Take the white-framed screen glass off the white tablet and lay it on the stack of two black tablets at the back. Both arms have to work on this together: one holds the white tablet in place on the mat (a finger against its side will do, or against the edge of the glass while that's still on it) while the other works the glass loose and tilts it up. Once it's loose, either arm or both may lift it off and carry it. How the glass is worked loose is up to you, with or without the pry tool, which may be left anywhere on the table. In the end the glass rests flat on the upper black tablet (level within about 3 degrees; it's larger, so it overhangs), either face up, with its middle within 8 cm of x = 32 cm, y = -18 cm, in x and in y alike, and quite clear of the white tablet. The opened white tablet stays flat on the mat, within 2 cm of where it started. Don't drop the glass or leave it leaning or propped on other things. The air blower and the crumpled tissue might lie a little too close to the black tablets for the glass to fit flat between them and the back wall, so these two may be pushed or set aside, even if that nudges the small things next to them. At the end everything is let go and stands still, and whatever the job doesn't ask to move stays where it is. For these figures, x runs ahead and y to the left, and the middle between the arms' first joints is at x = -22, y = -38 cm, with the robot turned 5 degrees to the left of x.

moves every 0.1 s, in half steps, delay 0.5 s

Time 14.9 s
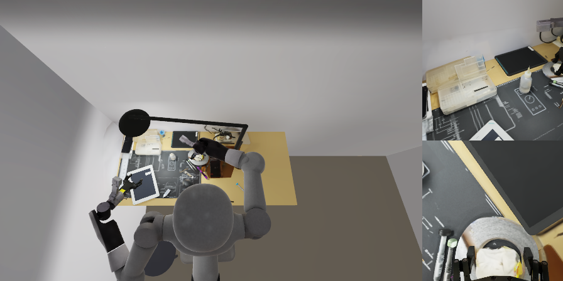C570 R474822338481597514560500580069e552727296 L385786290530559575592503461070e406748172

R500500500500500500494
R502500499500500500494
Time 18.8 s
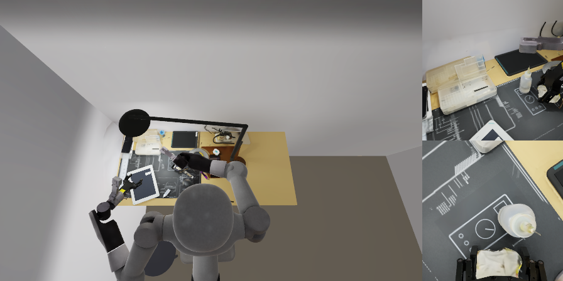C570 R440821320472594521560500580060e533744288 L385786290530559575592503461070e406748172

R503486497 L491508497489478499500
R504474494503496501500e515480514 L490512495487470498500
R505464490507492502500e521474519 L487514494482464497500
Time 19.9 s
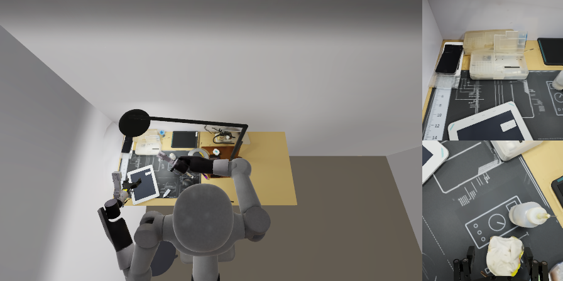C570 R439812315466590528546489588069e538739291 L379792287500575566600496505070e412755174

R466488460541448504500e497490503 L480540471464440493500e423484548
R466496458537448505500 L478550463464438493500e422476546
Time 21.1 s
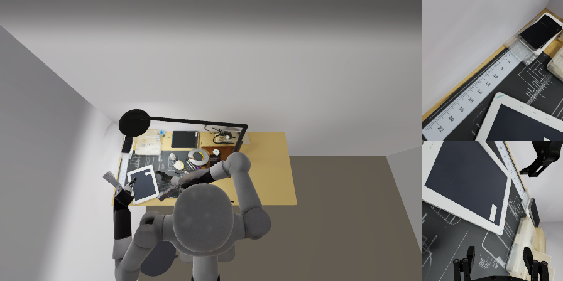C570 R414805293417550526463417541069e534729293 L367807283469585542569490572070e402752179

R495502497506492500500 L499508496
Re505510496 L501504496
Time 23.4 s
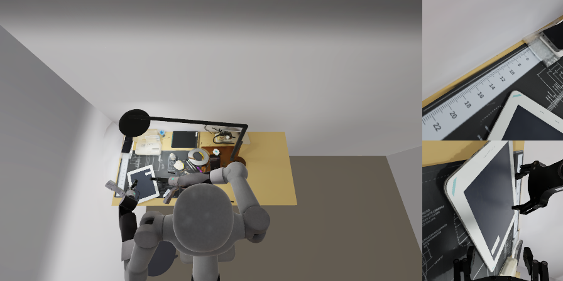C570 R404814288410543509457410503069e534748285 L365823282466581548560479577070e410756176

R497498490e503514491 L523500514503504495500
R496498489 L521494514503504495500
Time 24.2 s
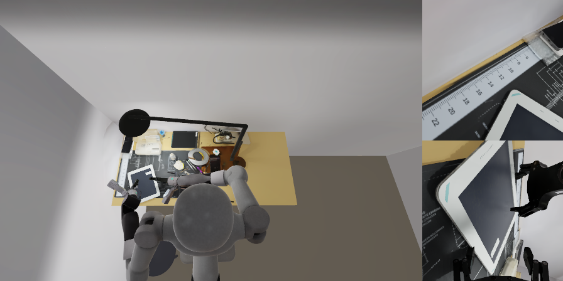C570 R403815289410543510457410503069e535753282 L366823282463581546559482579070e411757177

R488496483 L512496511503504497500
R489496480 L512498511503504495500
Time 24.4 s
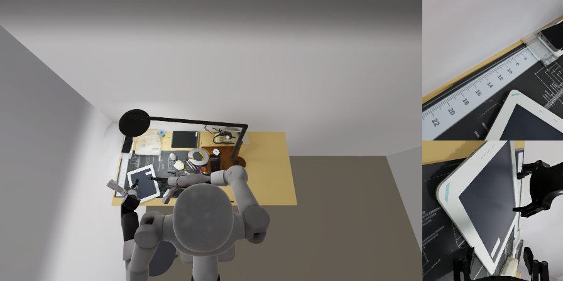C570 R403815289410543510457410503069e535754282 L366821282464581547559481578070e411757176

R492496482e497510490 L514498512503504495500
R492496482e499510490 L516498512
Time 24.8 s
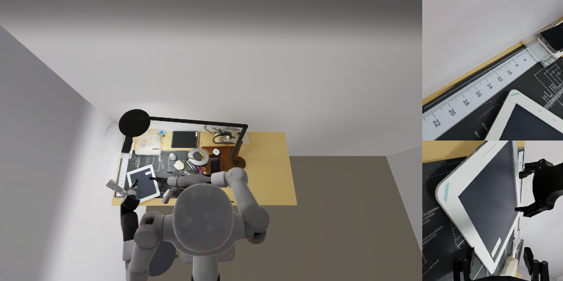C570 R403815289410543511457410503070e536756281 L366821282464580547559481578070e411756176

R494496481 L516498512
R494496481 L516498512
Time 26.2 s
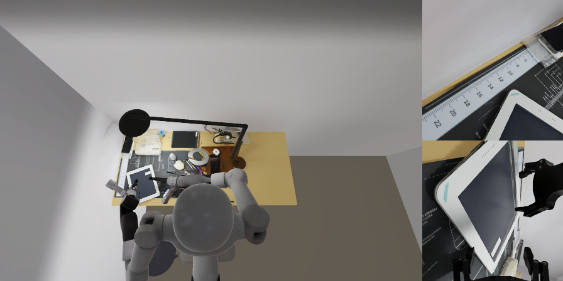C570 R402815289410543511457410503070e536757280 L365820282465581547559480578070e411756176

R492496482 L528456514495524478500
R492496482 L525452513495526477500
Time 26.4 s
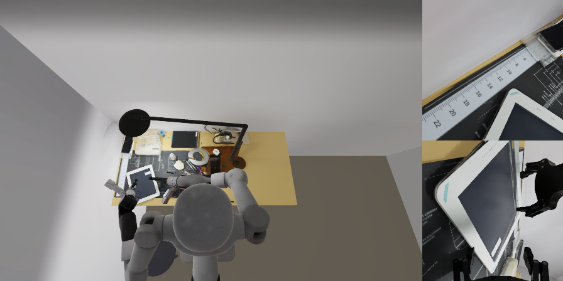C570 R402815289410543511457410503070e536757280 L366819282468583547560480577070e409756176

R494498481 L526448510495530478500e428434511
R494498481 L526446510495532478500e423416510
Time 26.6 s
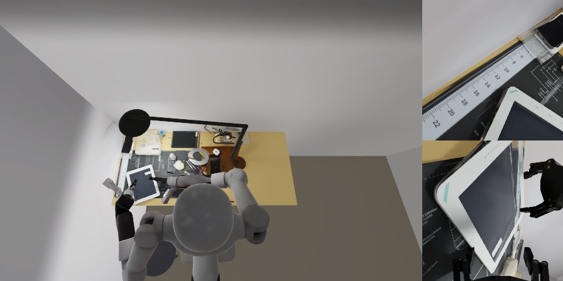C570 R402815289411543511457410503070e536757279 L366817281474585545562479576070e407755177

R494498481 L529450505501532483500
R493496483e500514487 L525450505509528489500
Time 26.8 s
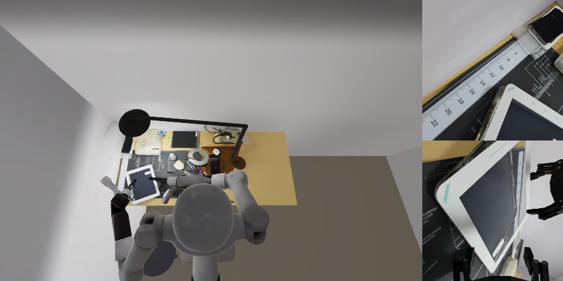C570 R402815289411543511457410503070e536759278 L367813281482588544565477573070e403753178

R498496492e502514487 L524456503512524490493e493472490
L522462503512522492493e488466489
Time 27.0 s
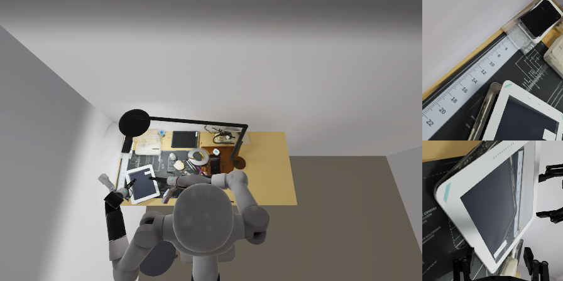C570 R402815289410543511457410503070e536759278 L369808282493590543569473567070e397749180

R501502504 L520472498510522493482
R501502504 L520474502512520492486
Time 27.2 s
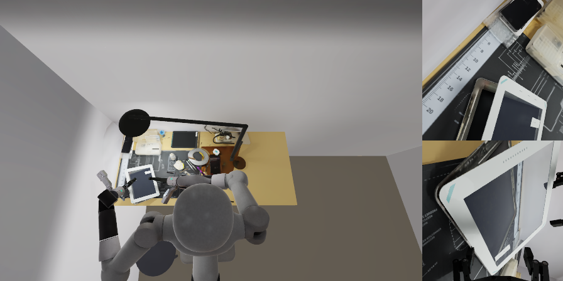C570 R402815288410543510457410504070e536759278 L372803283505590543574468559070e391742180

R501500504 L516480503510514493479e488462495
L514484504508510491485e487466498
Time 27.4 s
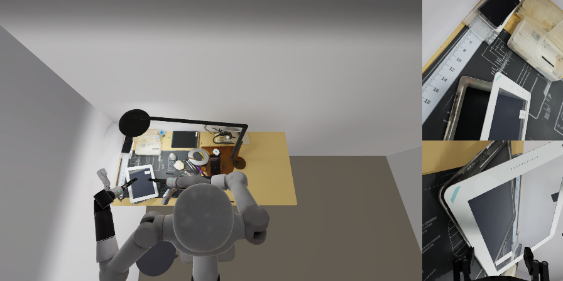C570 R401814286410543509457410503070e536760277 L375798284514588545578462549069e389740180

L509492503503504491478
Re503512489 L506494504503500491485
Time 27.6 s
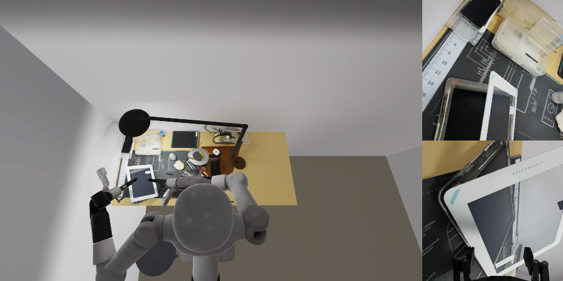C570 R401814286410543508458410504070e536761276 L378794284521585548581458541062e389737179

Re505514488 L504496505503500491479e487466500
L503498503504500492485e484454501
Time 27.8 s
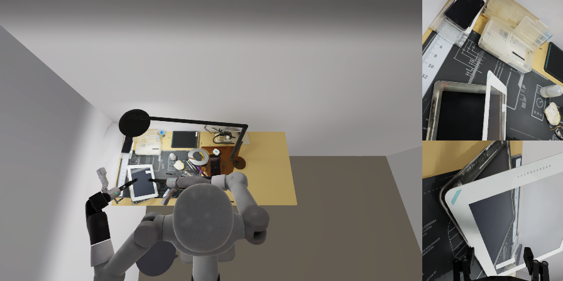C570 R401814286410543509458410504070e536761276 L380791284527582551582453533050e388734178

L494508496499502498478
L490512495498502501485
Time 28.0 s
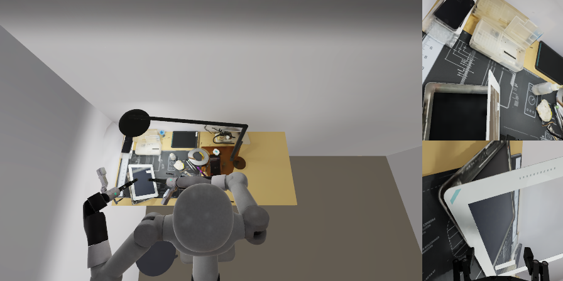C570 R401814286410543509458410503070e536761276 L382790284531580552581449530037e387731178

L496506499500500500494e491480505
L500504500e492482502
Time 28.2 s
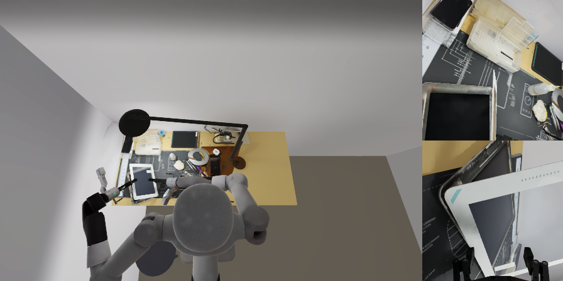C570 R401814286410543509457410503070e537762275 L382789285534578553579446529025e386730178

R504496499 L501502497
R508492498 L502498499
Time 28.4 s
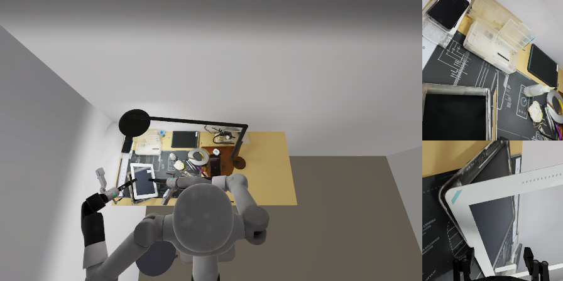C570 R401814286410543509458410504070e537762275 L382789285535577554578444528011e385726178

R518478498 L502490499
R528468502501502502500 L500484500
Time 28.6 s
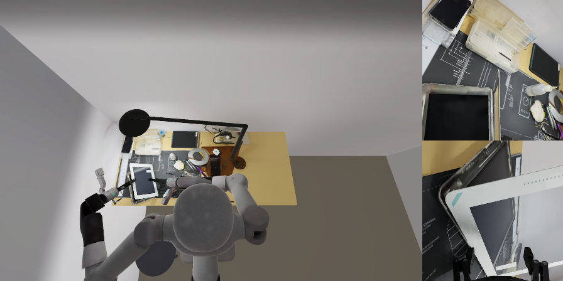C570 R401814287410543509457410504070e537762275 L381789285535577554578444528002e384724178

R547454502499504504500e562506503 L501474504e494480502
R563446499496502506500e578506502 L502468506e494478502
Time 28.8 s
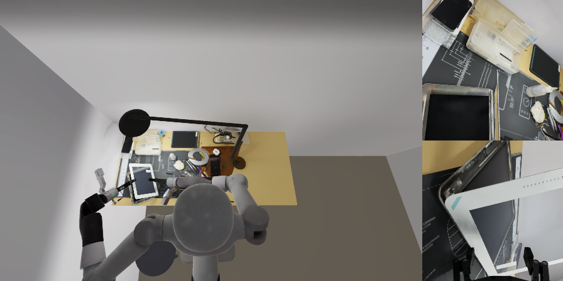C570 R402814287410543509457410503070e537762275 L381790285535576554578444528002e384723178

R577438498494504508500 L504466507
R587434497494504508500 L509464508
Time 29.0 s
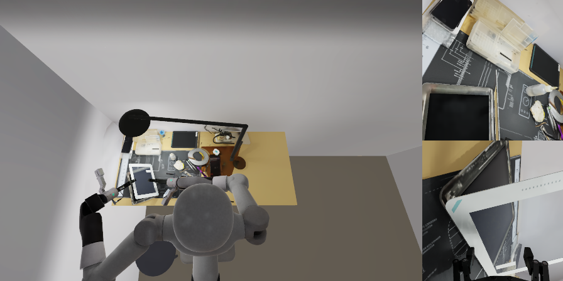C570 R403813285410543508457410504070e539763275 L381789285535577554578444529002e384723178

R583440497494504508500 L509466510
R574446502496504508500 L507470508
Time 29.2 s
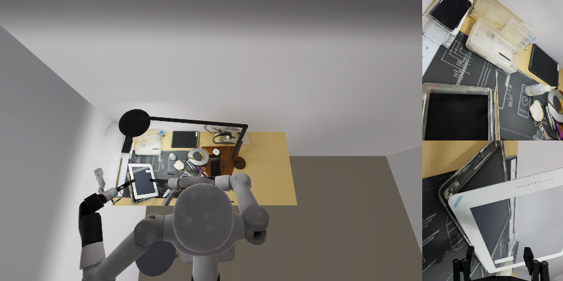C570 R406809285410542509458409504070e543762276 L381787285535577553578444529002e384722178

R553464502497504505500 L506478506
R535476505e537500486 L506486504
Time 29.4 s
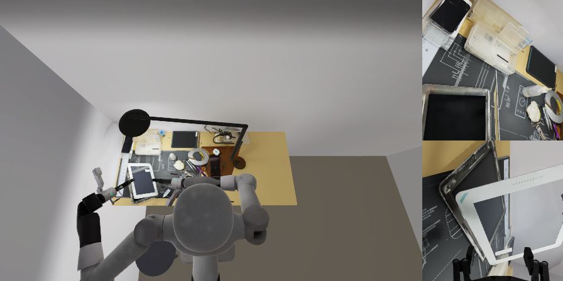C570 R413803284409540509461408506070e552763276 L381784285535577554578444529002e384720178

R516488503 L505492503
R505496503 L503496503
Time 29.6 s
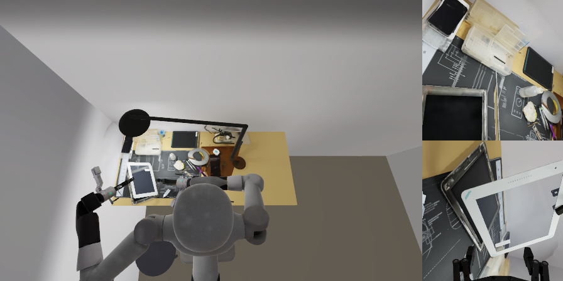C570 R421796283408537509464407509070e561762276 L381780286535577554578444529002e383719178

L503498503
L503498503
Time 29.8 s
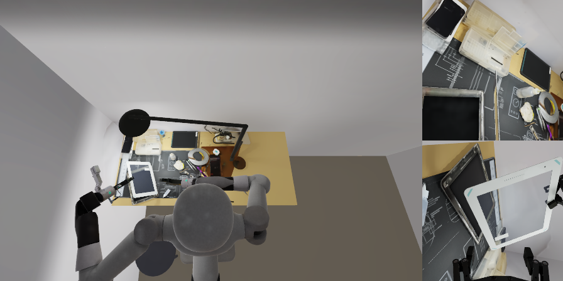C570 R428792283407535509466407510070e569761276 L382778286535577554578444529002e383718178

hold
hold
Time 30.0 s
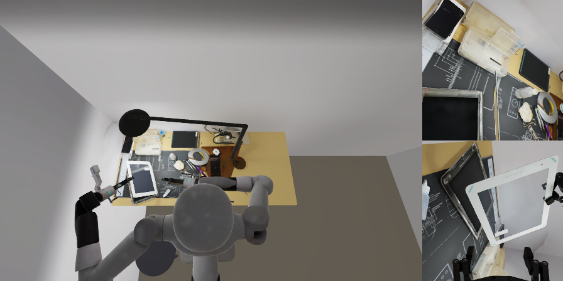C570 R431790283407535510466406511070e572761275 L382777286535577554578444529002e383717178

hold
hold
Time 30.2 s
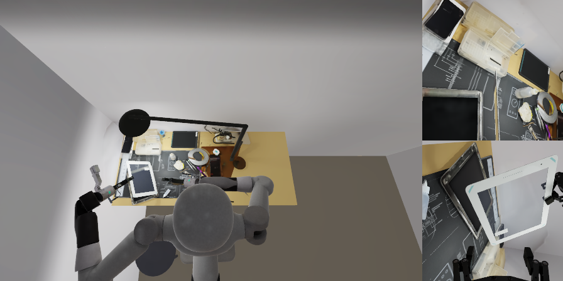C570 R431789283407535510467406511070e572761274 L382776287535577553578444529002e383717178

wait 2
R511496501496500501500 L506494504506502498499
R522490503 L512488511510504499499
R545480511493504504500 L523476518523510499499
R563470513490504507500 L529466526534514500499
R590462518487506506500 L541456537545516502499e524526482
R606456523485508507500 L549452543552520504499e522520483
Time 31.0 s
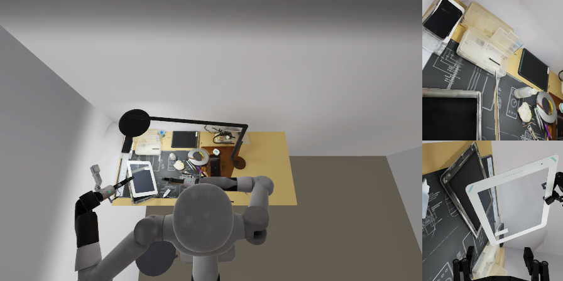C570 R431789283407534510467406511070e573761274 L383776287536576554578444528002e383718178

R617452525484510509500e608458436 L555460539554524510499
R622454526482512508500e604452425 L553464542555522516499
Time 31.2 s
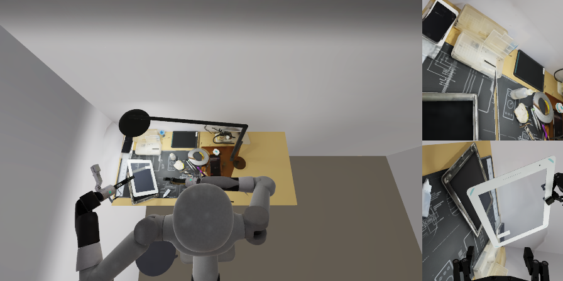C570 R435788283406534509468406513070e576760273 L384774288537574557579443522002e384720177

R622458522475518508500 L555470539555520520499
R623460517473520509500 L553476540554520525499
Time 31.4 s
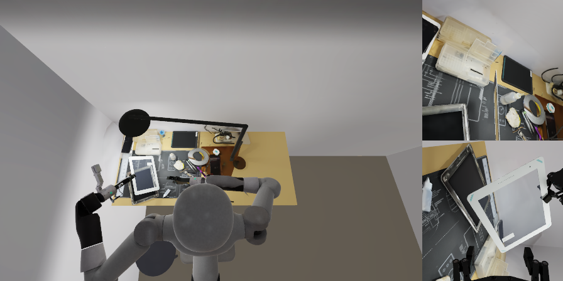C570 R442784284406532509470406518070e584758271 L388770292540565564580441509002e386724176

R624468513468524510500 L555484539552518530499
R624474513463528510500 L557490541548516533499
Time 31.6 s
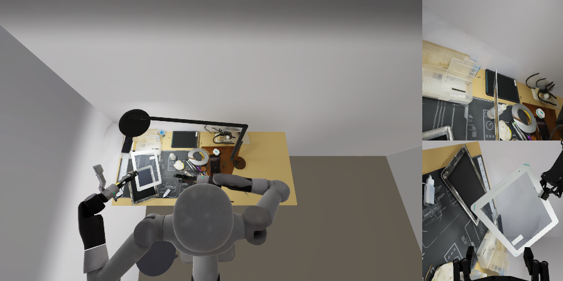C570 R453779286405529509474407524070e594754266 L393765297544553572582444491002e388726175

R619482510461530508500 L560498542546516538499
R615488512460530506500 L562502543543516543499
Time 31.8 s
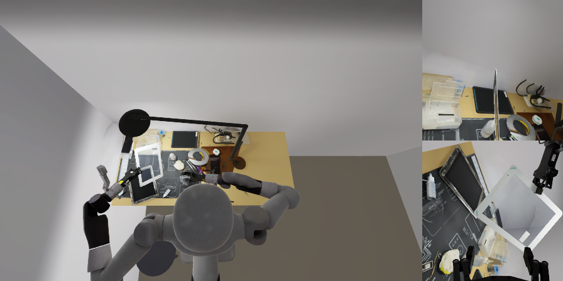C570 R465774288404527511478408533070e604748259 L398762301547541579585454473002e389729174

R607496514462528506500 L567510544539516544499e483530539
R604498515464530507500 L568518543536514547499e479528545
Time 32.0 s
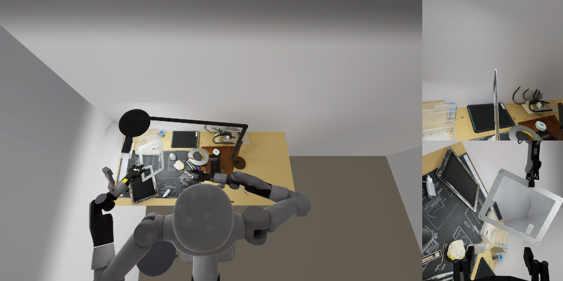C570 R477769290404524515485412545070e614740250 L404759306549530582587471459002e390732175

R595504516465528509500 L569524545533514550499
R589510516466526507500 L573528546530516553499
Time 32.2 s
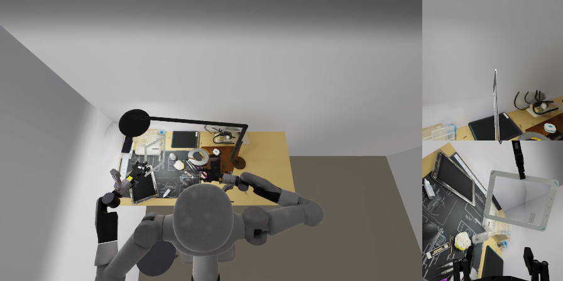C570 R490766291405522522494419558070e620729241 L409759310550522584587491451002e390735177

R574512516472522505500 L576536547526516555499
R561510514477518505500e491446490 L576542547524516555499
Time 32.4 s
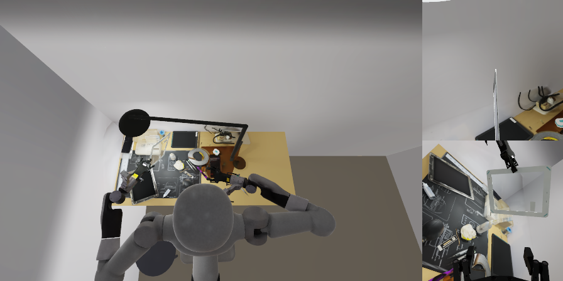C570 R501764292407522528504429570070e623718233 L415760315551518584583514447002e388738180

R543508509484512503500e493460498 L578552546520516557499
R530512503489508499500 L580556548516516558499
